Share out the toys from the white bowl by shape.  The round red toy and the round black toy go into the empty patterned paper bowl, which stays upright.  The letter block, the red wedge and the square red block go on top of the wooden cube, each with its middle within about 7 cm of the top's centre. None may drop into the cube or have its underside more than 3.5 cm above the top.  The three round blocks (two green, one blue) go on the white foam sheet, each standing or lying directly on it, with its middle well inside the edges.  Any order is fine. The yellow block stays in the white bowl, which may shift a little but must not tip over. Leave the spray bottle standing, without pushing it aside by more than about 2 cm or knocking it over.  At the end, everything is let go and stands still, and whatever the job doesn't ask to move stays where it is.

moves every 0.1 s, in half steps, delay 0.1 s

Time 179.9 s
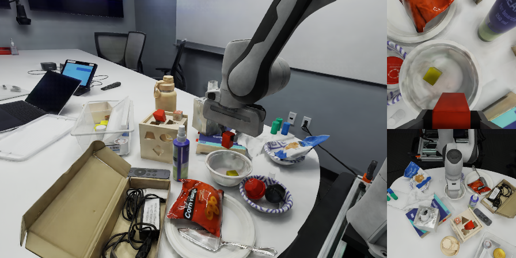C526 R533579405501600501426500568027e587442353

R412484553498530502500
R408490553498530502500
R405494551498528502500
R399498548498530500500
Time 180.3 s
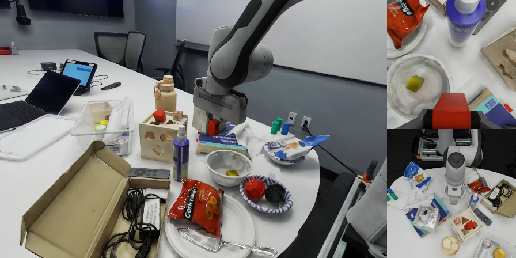C526 R520572412499600500437499578027e584443354

R394502545498532500500
R392504541498532502500
R389512531496532502500
R394518525496532502500
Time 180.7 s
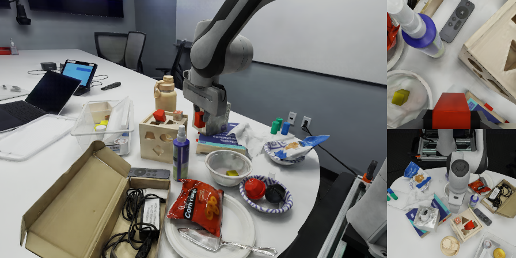C526 R510569418498600500448499586027e578446355

R403522517496528502500e434548518
R417522514496524502500e444544517
R429524510496520504500
R441522511496518504500
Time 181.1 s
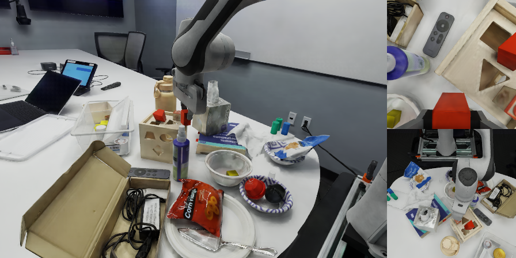C526 R497570420498600501461499592027e571451356

R449522512495516505500
R455520509494514503500
R459520507494512503500
R459520507496510502500
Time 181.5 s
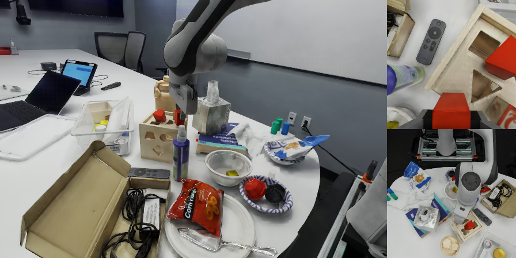C526 R494570421497600500465499594027e569453356

R458520505496510504500
R460520505495510505500
R466520504495508505500
R472518503496506502500
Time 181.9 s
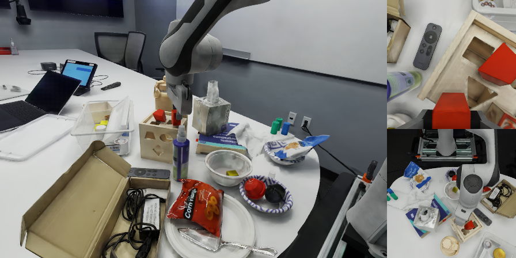C526 R491571421497600500469499595027e567454357

R476518503496506502500
R478516501496506502500
R480516500496504502500
R480516500496504502500
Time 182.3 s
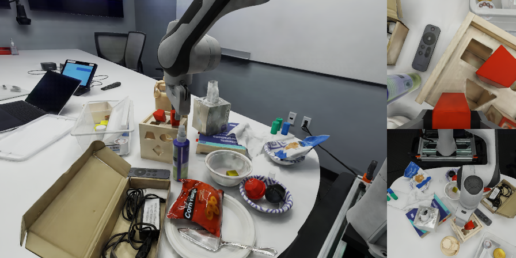C526 R490571421497600500470499595027e566455357

R482516502
R486512504
R492508503
hold
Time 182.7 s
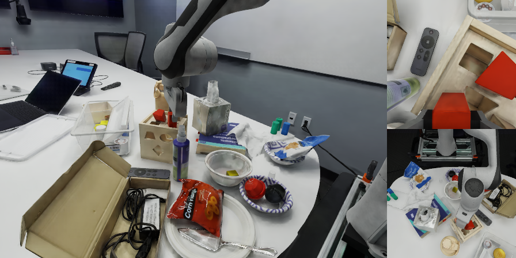C526 R487573421496600499472500596027e564457357

hold
R504498500
R504498500
R504498498
R504498498
R504498498
R504498498
R504500498
R504498498
R504498498500498500514
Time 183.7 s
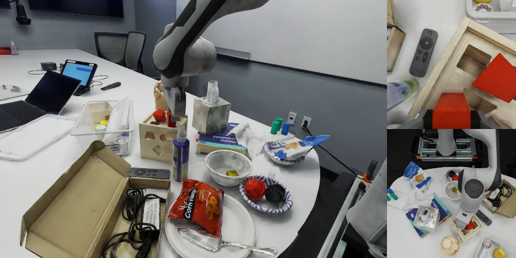C526 R487573422496600499472500596027e564457358

R504498498500498500512
R504498498500498500509
hold
hold
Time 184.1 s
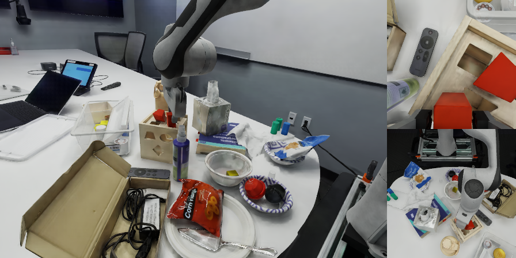C526 R487573422496600499471500596038e564457358

hold
hold
hold
hold
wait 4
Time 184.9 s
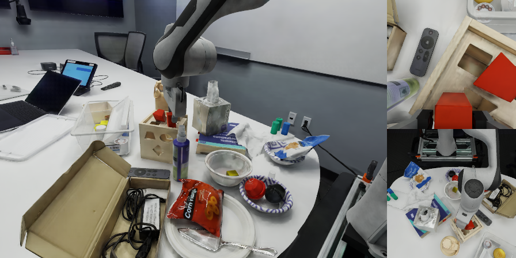C526 R487573422496600499471500596037e564457358

hold
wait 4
R500482502
R502464502
R506430499
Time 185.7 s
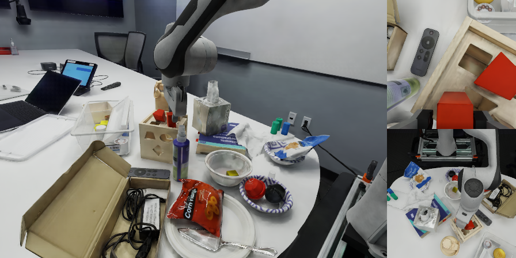C526 R487572422495600499471500596037e565456357

R512402499
R523378491
R532366484
R538366477
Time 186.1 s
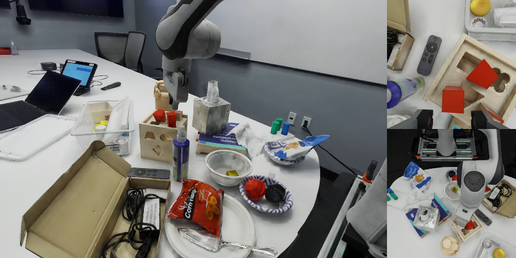C526 R488559422494600498469500595037e571451356

R541372473502506496500
R532414478502506496500
R523456487502506496500
R513490494502506496500
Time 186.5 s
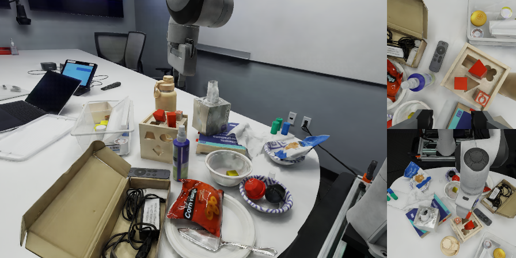C526 R492541419493600497469500595037e582444353

R508508501503506494500
R504512504503506494500
R500508504505506493500
R499504506505504495500
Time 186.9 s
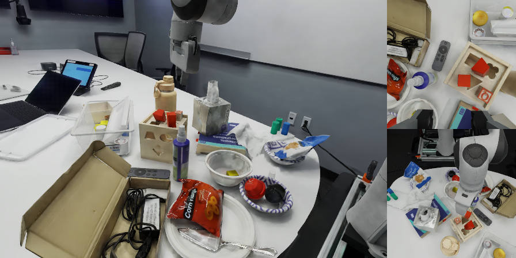C526 R494540418494600497470501595037e584443352

R496502504
R495504505
R497504506
R497504506
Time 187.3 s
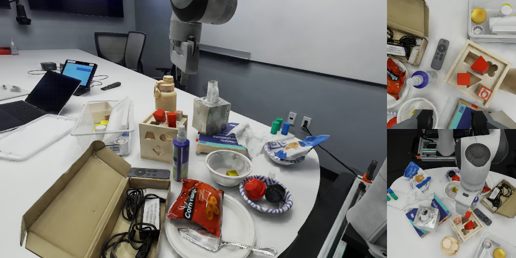C526 R494540418495600498471500596037e584443352

R495502507
R495500505
R495498505
R494498503
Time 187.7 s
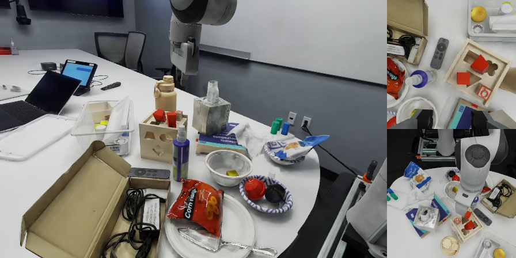C526 R494541418495600499471500596037e584443352

R496498502
hold
hold
hold
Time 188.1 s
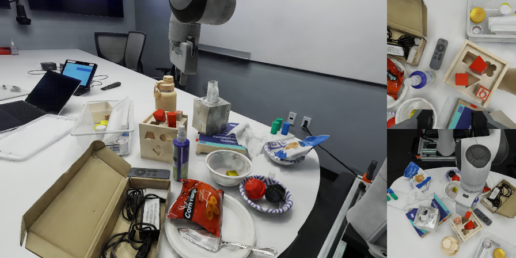C526 R493540419495600499471500596037e583443352

hold
R500500500498500500540
R500500500498500500540
R500500500498500500526
R500500500498500500505
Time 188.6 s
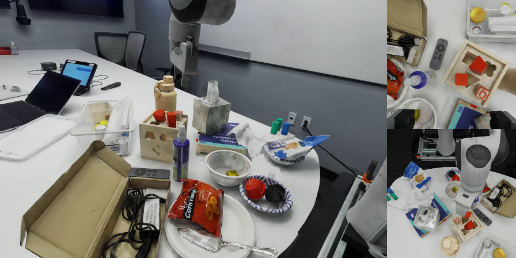C526 R493540419495600499471499596076e583443352

hold
hold
hold
hold
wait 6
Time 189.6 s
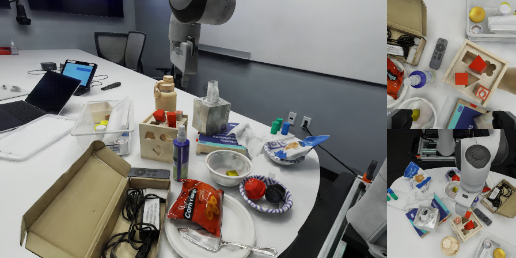C526 R493540419496600499471500596078e583443352

hold
hold
hold
hold
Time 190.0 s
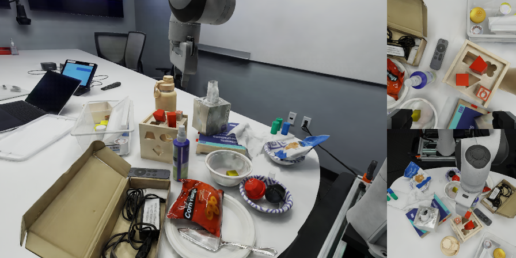C526 R493540418495600498472500596078e583443352

hold
hold
hold
hold
hold
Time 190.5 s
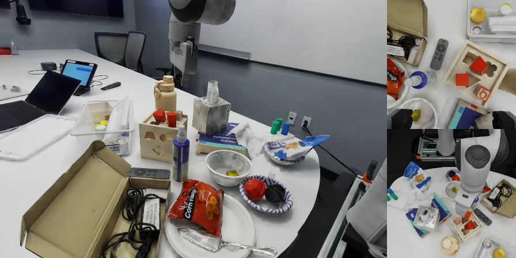C526 R493540419495600498471500596078e583443352

hold
hold
hold
hold
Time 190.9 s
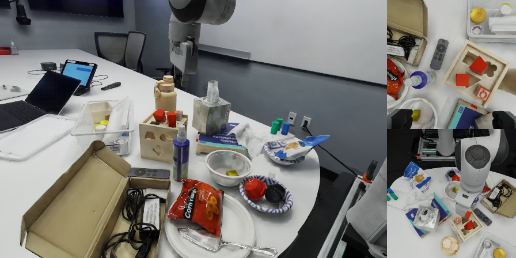C526 R493540419495600498471500596078e583443352

done
